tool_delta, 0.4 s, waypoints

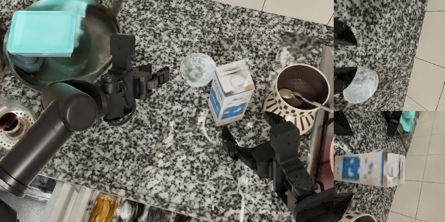R 181 913 377, -31 46 83, 94 -1 35, 97. L -27 971 544, 39 66 64, 92 -29 -27, 39. Camera 1062, 0 91 40, 100 0 0

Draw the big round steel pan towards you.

R474478458528488480501 L487417454483489554501
